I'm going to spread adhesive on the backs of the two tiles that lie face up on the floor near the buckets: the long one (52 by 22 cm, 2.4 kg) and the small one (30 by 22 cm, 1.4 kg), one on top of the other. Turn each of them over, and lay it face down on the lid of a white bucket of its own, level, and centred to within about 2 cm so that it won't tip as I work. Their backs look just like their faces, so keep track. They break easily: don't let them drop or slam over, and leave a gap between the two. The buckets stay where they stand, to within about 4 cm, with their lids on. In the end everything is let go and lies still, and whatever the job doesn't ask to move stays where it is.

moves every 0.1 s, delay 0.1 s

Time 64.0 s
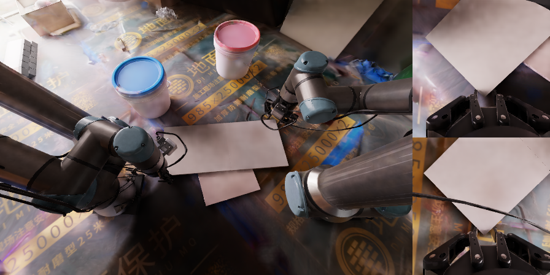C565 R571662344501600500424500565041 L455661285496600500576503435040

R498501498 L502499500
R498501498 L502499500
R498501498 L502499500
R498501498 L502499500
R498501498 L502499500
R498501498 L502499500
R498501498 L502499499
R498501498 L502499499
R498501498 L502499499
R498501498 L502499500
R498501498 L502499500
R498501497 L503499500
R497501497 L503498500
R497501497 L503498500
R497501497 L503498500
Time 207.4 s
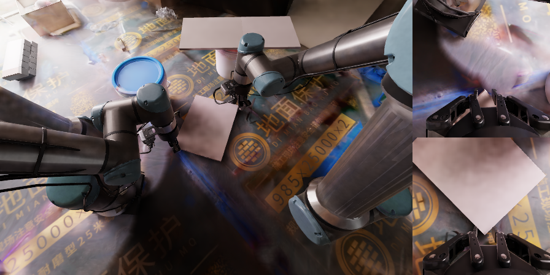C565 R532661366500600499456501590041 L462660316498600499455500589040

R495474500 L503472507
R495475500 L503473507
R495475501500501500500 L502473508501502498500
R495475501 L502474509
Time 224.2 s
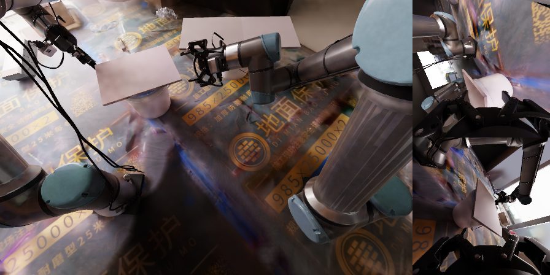C565 R475612375411539523477418552087 L387615380572543445487586550087

R497503494518487513500 L503499500482487490500
R497501493518488512500 L502498500483488491500
R497501493517489511500 L502498500484489492500
R497500493516490510500 L501498500485489493500
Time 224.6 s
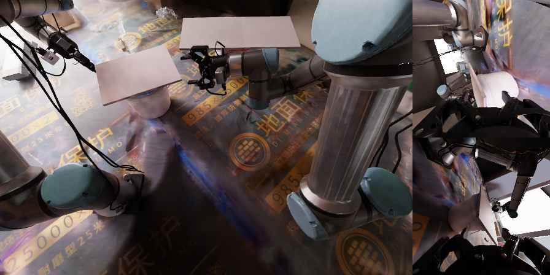C565 R474613373405525517482408534087 L388615380582526448490594533087

R498500493515491509500 L501498500486490493500
R499500494513492507500 L501498501487491494500
R499500494512493506500 L501498501488492495500
R499500495510494505500 L500498501489493495500
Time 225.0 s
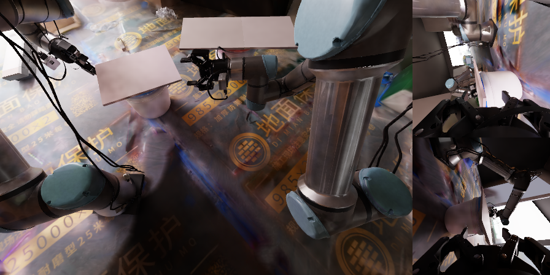C565 R473613371402516512487403521087 L389615380587516453493598520087

R499500495509495505500 L500498501491494496500
R499500496508495504500 L500498501492494496500
R499500497506496503500 L500498501494496497500
R499500498505497503500 L500499501495496498500
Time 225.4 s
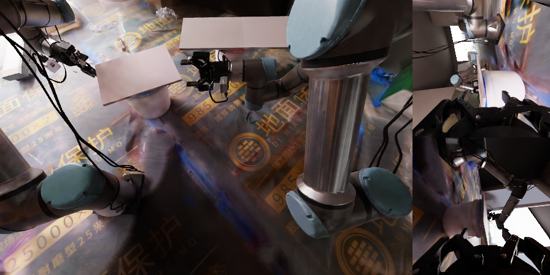C565 R473613369401511508490401513087 L389615380590509457496599512087

R499501498505497502500 L500499501495497498500
R499501498505498502500 L500499501496497498500
R499501498505498502500 L500499500495497498500
R499501498505498502500 L501499500495497498500
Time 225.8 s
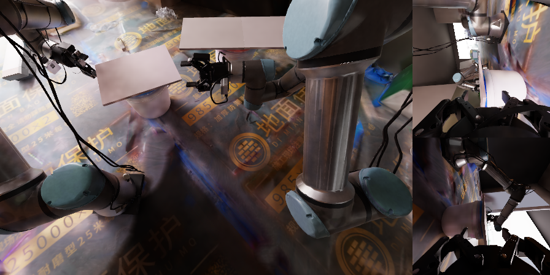C565 R473614369401509506492401509087 L389615380591506459497600508087

R499501498505497502500 L501499500495497498500
R499501497505497502500 L501499500495497498500
R499501497505497502500 L501499501495497498500
R499501497505497502500 L500499501495497498500
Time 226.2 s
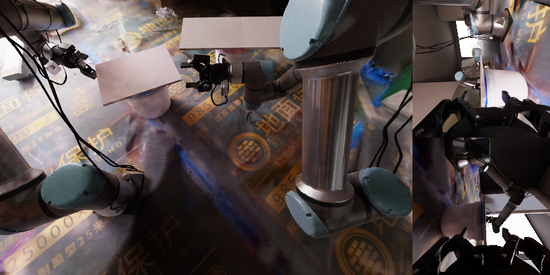C565 R472614368400507504493400505087 L389615380592503461499600504087

R499500498504498502500 L500499501496497498500
R500500499503499501500 L500500500497498499500
hold
hold
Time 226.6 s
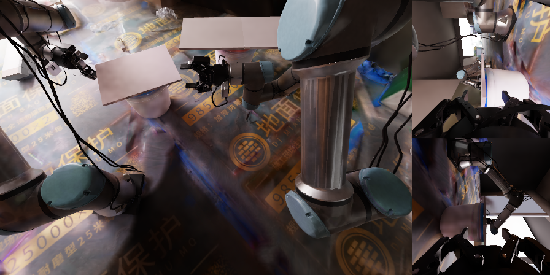C565 R472614367400506502494400502087 L389614380593501462500600501087

hold
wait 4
R496499501 L504499499
R492499501 L507499498
R489500500 L510499497
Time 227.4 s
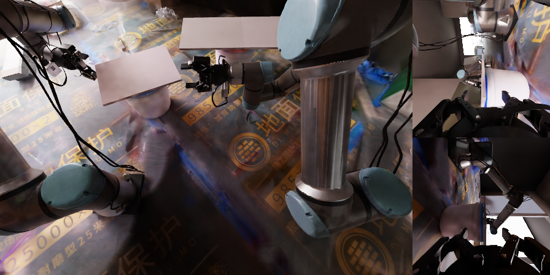C565 R472614367400506503494400501087 L389615380593500463500600499087

R487500499 L512498496
R487501499 L512498496
R488501499 L512499496
R489501499 L511499497
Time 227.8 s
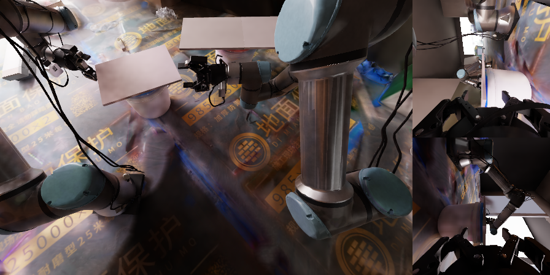C565 R469614367400506503494400500087 L392615379593500463500600499087

R490501499 L510499497
R490501499 L509499497
R491501500 L508498497
R492501500 L507498498
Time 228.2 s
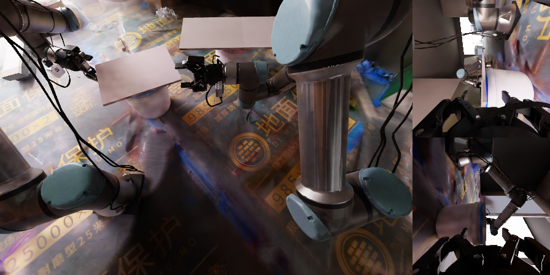C565 R467614367400506503494400500087 L394615378593500463500600499087

R493501500 L507498498
R494501499 L506499498
R494501499 L506499499
R495501499 L505499499
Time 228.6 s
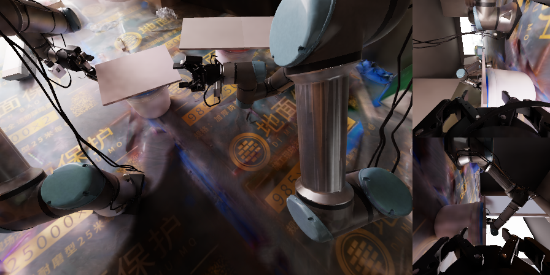C565 R465614368400506503494400500087 L396614378593500463500600499087

R495501499 L505499499
R495501499 L505499499
R495501499 L505499499
R495501499 L504499499
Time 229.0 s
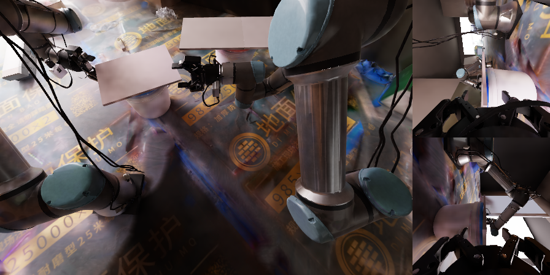C565 R464614368400506503494400500087 L397614377593500463500600499087

R495501499 L504499499
R495501499 L504499499
R495501499 L505498499
R495501499 L505498498
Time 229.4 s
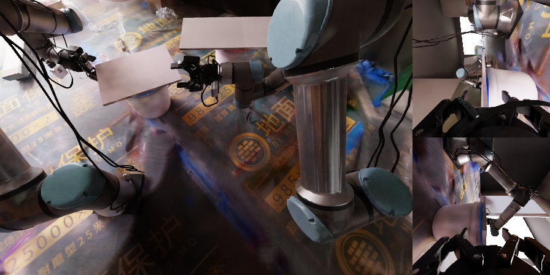C565 R463614368400506503494400500087 L398614377593500463500600499087

R496501499 L504498499
R497501499500500500460 L503499499501500500460
R498501499500500500460 L502499500501500500460
R499501499500500500460 L501499500501500500460
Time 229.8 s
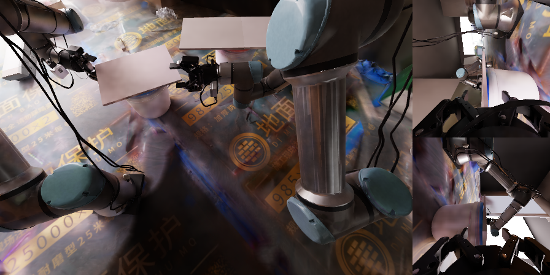C565 R462614368400506503494400500087 L398614377593500463500600499087

hold
R499501500500499500460 L501499500501500500460
R500500500500500500460 L501499500501500500460
R500500500500500500460 L500500500500500500460
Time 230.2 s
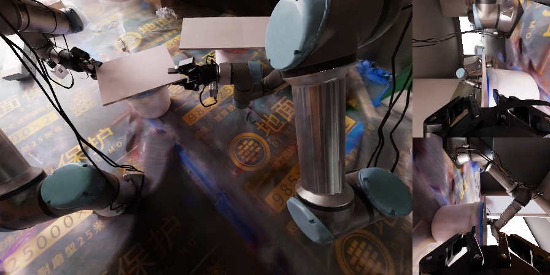C565 R462614368400506503494400500048 L399614377593500463500600500047

R500500500500500500460 L500500500500500500460
R500500500500500500460 L500500500500500500460
R500500500500500500471 L500500500500500500472
R500500500500500500485 L500500500500500500487
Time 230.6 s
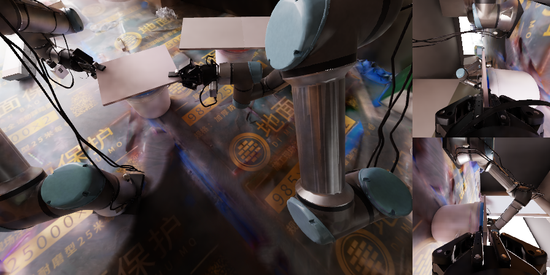C565 R462614368400506503494400500011 L399614377593500463500600500010

R500500500500500500489 L500500500500500500490
R500500500500500500489 L500500500500500500490
R500500500500500500489 L500500500500500500490
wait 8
R500495500 L500494500
R500489499501500501490 L499488501501501500490
R500486499 L499484501502501501490
R499483498504501501490 L499479501504501501490
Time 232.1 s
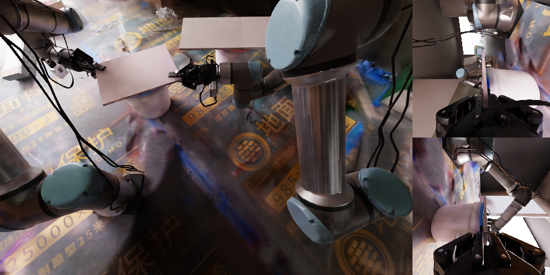C565 R462613367400505503495400500011 L399613377593500463500600500010

R498483498507501502490 L498477502507502502490
R498483498509502502490 L498476502509502502490
R497483497510502502490 L498475503510503502490
R497483497511502503490 L498475503510503503490
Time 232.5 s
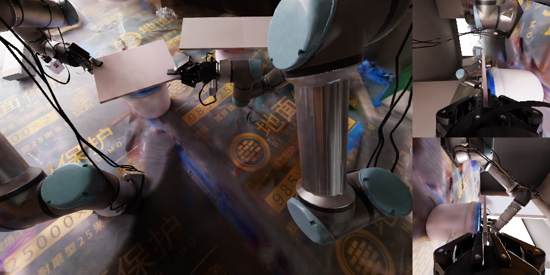C565 R462610367400504504496400495011 L398608377592503462499600506010

R497484497511503503490 L498475503510503503490
R497485496512503503490 L498475503512503503490
R496486497513503503490 L498475504513504503490
R496486497514503503490 L498475504515504503490
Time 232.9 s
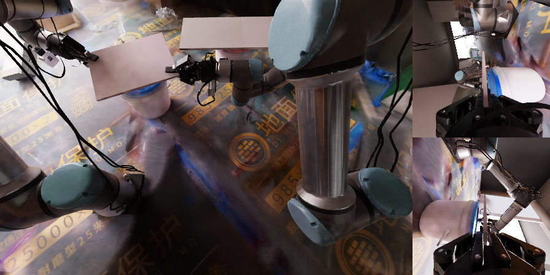C565 R461607366400502506498401487011 L398603378591508460497599514010

R496487497515503503490 L498475504515504503490
R496489497512503503490 L498480503513503503490
R496490497513503503490 L498480503513503503490
R496490497514503503490 L498480503514504503490
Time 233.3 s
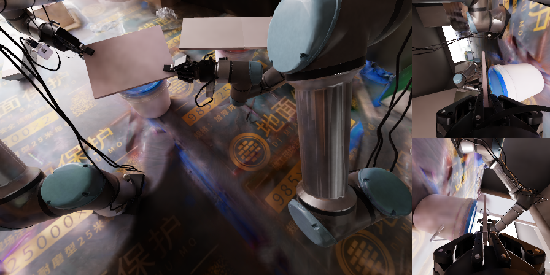C565 R460604366400498509499403475011 L398597378590516458495596526010

R496490498516503503490 L498478503515504503490
R496491498516503503490 L498479503515504503490
R495492499516504503490 L498478503516505503490
R495492498517504503490 L498477502517505503490
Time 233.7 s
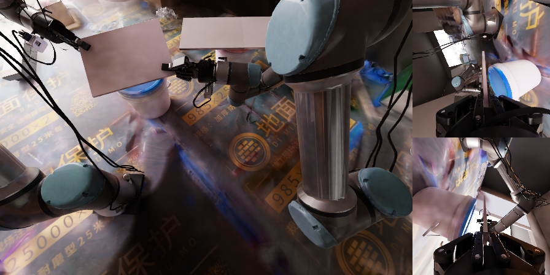C565 R459602365401495510500407464011 L397592379588522458495593536010

R495492498518504503490 L498476502518505503490
R495492499516504503490 L498478502516505503490
R495492499516504503490 L498478502517505503490
R495492499517505503490 L498478502517505503490
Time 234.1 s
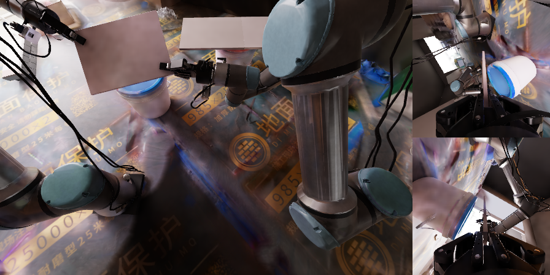C565 R458600365401491513501413450011 L397587380586530458495586550010

R495492499518505503490 L499477502519505503490
R496493499516504503490 L499480502516505502490
R495493500517505503490 L499479501517505502490
R495493500518505503490 L499479501518506502490
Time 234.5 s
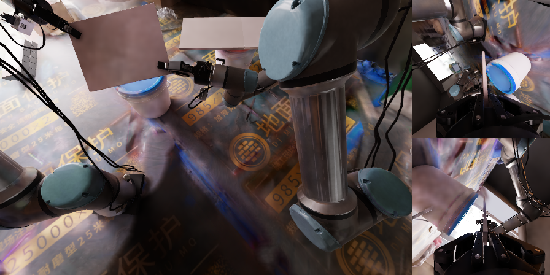C565 R457598364402488515501420440011 L396582380583537459495579561010

R495493500519506503490 L499478501519506503490
R494493500521507502490 L499477501522507503490
R494492500523507502490 L499476501523508503490
R495493500521507502490 L499479501521508502490
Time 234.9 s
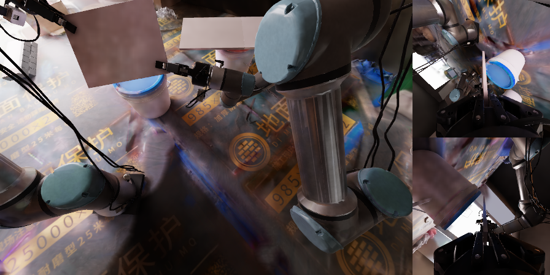C565 R455597364403484517499431428010 L396577380581544461497569573010

R494493501524507501490 L499478501524509501490
R494493502526508501490 L499478501526510501490
R493493502529509500490 L498479501529511500490
R493493503531510500490 L498479502530511499490
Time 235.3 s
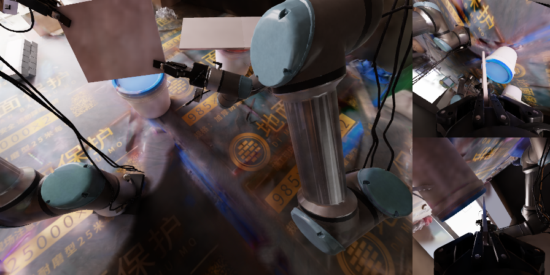C565 R454595364404480519495446416010 L396572380578552465503553585010

R494494503532511499490 L498482501531512498490
R495494503532511498490 L498484501531512497490
R496495504532511497490 L497488501532512496490
R496495504532511496490 L497490501532512496490
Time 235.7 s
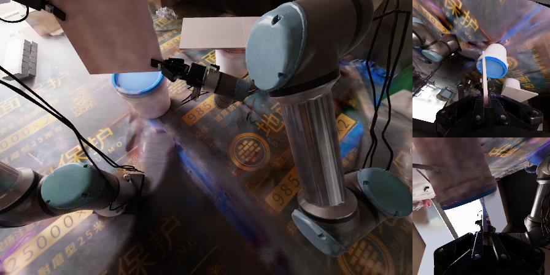C565 R452594365406475522485473405010 L396567380575559472514527595010

R497496505532511495490 L497493501532512495490
R498497505532511494490 L497496501532512494490
R499498504532511493490 L497499501531512493490
R500499504531511492490 L498502501531512492490
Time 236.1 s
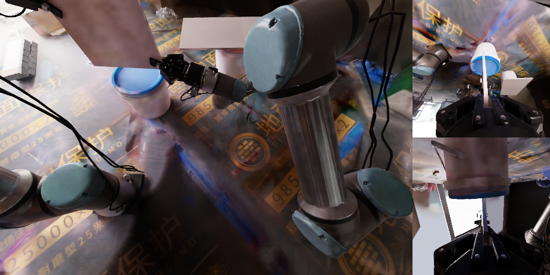C565 R451594366406474523477496403010 L395566380576562479523504597010

R502500504531511491490 L498505501531512491490
R503501504530511490490 L498508501530512490490
R504501503530511489490 L499511502530512489490
R505501503530510488490 L499513502530512488490
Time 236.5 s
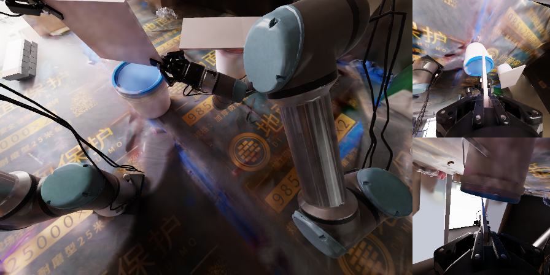C565 R452594367406476525469523408010 L395567380579560487532477592010

R506502503530510488490 L499517503530511487490
R507502503530510487490 L500519503530511487490
R506502502523507490490 L500515502523508490490
R506502501521507490490 L500517503521507490490
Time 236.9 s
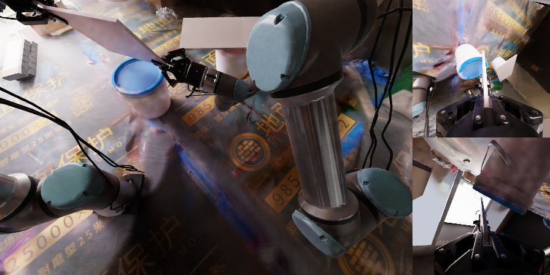C565 R453595368406479528466547419010 L395571381584553492537453580010

R506502500520506490490 L500518503520507490490
R505502499518506490490 L500517503518506490490
R506503499518505490490 L500519503518506490490
R506503499519505490490 L501520502518506489490
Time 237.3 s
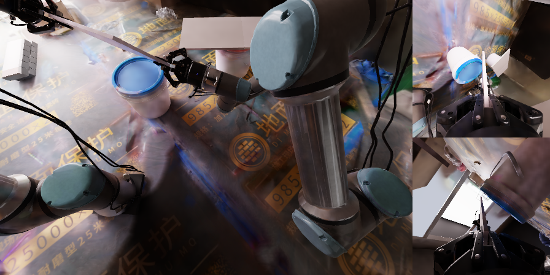C565 R454596368406483530466563430011 L395575381588547496537437568010

R506504499519505489490 L501521502518506489490
R506505499518504489490 L502523502517505489490
R506505499518504489490 L502523502517505489490
R507505499517504489490 L502524502517504489490
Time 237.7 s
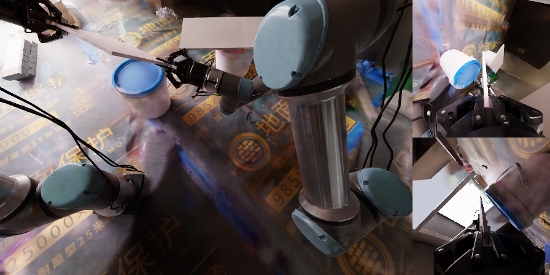C565 R456598368406487531470576442011 L395580381592539497534425556010

R506504498515503491490 L502520502514503490490
R506505498514502491490 L502520502514503490490
R505505498514502491490 L502521502513502491490
R505506499514502491490 L503522502514502490490
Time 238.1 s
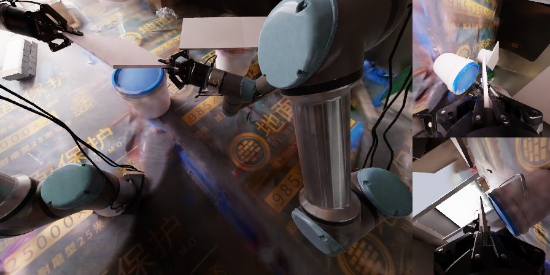C565 R457599368406491533476585453011 L396585381595531498529415545010

R505506499514501491490 L502521501513502491490
R505506499514501491490 L503522501513502491490
R505507499514500491490 L503522501513501491490
R505507499514500491490 L503523500514501491490
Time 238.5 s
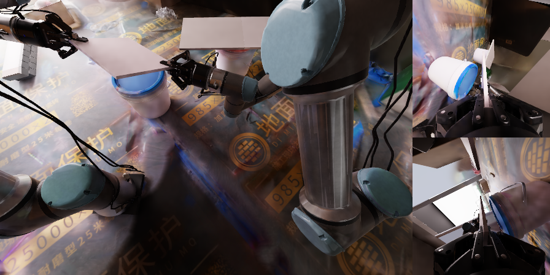C565 R458601368406495533482591463011 L396590382597524499523409534010

R506508499514500491490 L503523500514501491490
R504506498511500493490 L503518500511501493490
R504506498511500493490 L503518500510500493490
R504507499511500494490 L503519500510500493490
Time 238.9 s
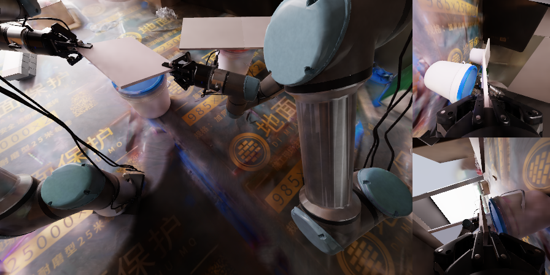C565 R460603368406499533490596474012 L397596381599516500516404523010

R504508499511499493490 L503521500511500493490
R504509499511499493490 L503522500511500492490
R504509499511499493490 L503521500510500493490
R504509499509499494490 L503520500509500494490
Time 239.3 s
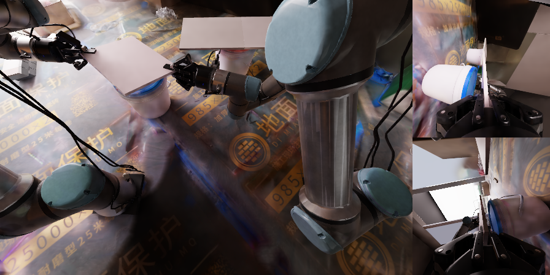C565 R461605368406501533495598483012 L398601381599510501510401514010

R503509499508500495490 L502518500507500495490
R503509499507500496490 L502517501506500496490
R502509499506500497490 L502516501506500496490
R502509500505500497490 L502515501505500497490
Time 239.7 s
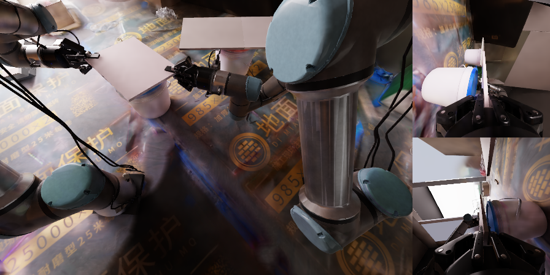C565 R461607368406503533499599489011 L399604381600506502506401509010

R502509500504500497490 L502513501504500497490
R502508500504500498490 L501512501504500497490
R502507500504500498490 L501511500503500498490
R501507500503499498490 L501510500503500498490
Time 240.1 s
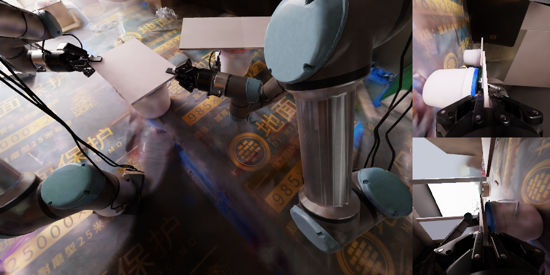C565 R462610368406504533502600493011 L399608381600503502503400505010

R501506500503499498490 L501509500503500498490
R501505500503500498490 L501508500503500498490
R501505500 L501507501
R501504500 L501506501
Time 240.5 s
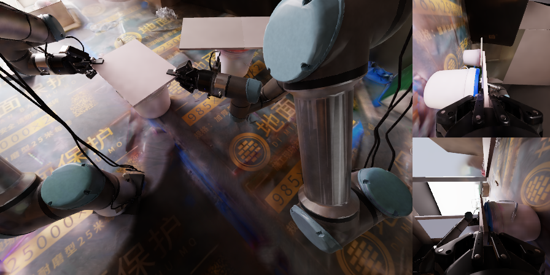C565 R462611368406505533503600495011 L399610381600502502502400503010

R501504500502500499490 L501506501
R501503500 L501505501501500499490
R501503500 L501504500
R501503500 L500504500
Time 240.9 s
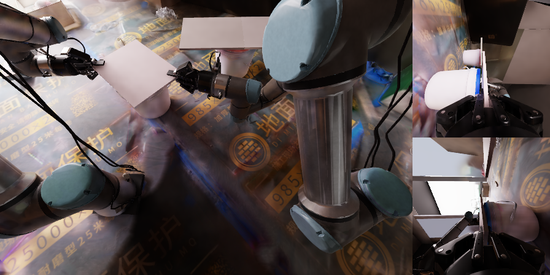C565 R462612368406505533504600497011 L399611381600501502501400501010

R501504500 L500504500
R500504500 L500504500
R500504500 L500505500
R500504500 L500505501
